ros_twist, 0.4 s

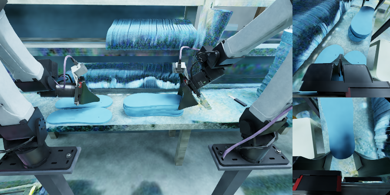R 239 -149 51, 9 75 -66, 99 -12 0, 73. L 260 202 53, 41 -87 -29, -90 -43 2, 0. Camera -261 11 407, 83 -3 -56, -3 -100 1

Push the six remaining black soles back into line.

right_twist: {linear: {x: 0.000, y: 0.000, z: -0.002}, angular: {x: 0.00, y: -0.02, z: -0.06}}
right_gripper: {position: 0.068}
left_twist: {linear: {x: 0.000, y: 0.000, z: 0.000}, angular: {x: 0.00, y: 0.00, z: 0.00}}
left_gripper: {position: 0.000}
